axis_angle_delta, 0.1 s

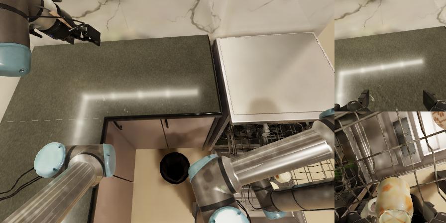R 322 -436 577, 9 23 -97, -100 -1 -9, 88. L 373 280 1262, 45 10 -89, 19 -98 -1, 88. Camera 33 -155 1662, 40 21 -89, 33 -94 -7

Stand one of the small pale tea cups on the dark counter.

right position: 0.1 0.0 -0.4; rotation: -0.93 0.06 -0.35 0.2
left position: 0.0 0.0 0.0
